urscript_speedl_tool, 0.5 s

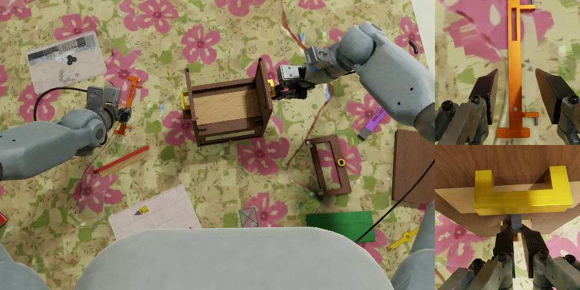R 142 1048 410, -60 80 -10, -16 0 99, 10. L -281 1152 418, 9 87 49, 98 0 -18, 37. Camera 1200, 0 97 26, 100 0 0

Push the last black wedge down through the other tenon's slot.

speedl(in_tool([-0.007, 0.001, 0.010, 0.00, 0.00, 0.00]), a=5) # right
rq_move(243) # right
speedl(in_tool([0.000, 0.000, 0.000, 0.00, 0.00, 0.00]), a=5) # left
rq_move(160) # left
